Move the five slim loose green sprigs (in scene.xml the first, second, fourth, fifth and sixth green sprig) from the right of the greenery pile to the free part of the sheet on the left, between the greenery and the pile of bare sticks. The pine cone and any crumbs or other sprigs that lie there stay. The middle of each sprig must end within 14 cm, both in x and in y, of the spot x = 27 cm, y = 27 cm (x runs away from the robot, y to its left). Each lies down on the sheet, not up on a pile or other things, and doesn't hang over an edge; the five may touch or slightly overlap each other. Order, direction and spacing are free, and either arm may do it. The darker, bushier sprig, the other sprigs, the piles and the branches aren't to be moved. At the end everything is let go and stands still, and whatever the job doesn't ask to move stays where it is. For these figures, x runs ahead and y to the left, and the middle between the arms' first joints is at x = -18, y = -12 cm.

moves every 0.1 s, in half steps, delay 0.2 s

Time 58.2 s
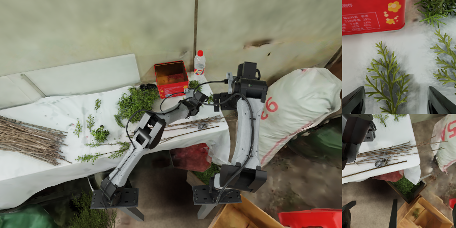C555 R547660364498589546600502501098 L514731421495567574600502504062

L489526507
L489524507
L491520506
L491520506
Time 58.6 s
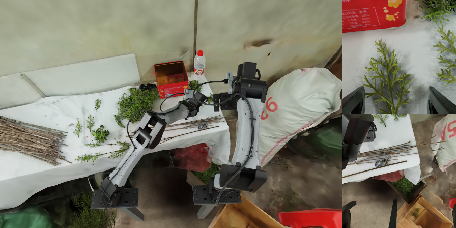C555 R547660364498589546600502501098 L514732421495567574600502505062

L491520506
L491520506
L491516504
L495510503
L498508500
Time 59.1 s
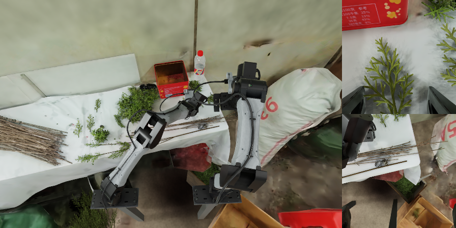C555 R547660364498589546600502501098 L513734421496568573600502504062

L500506498
L500506498
L500508498
L500506498
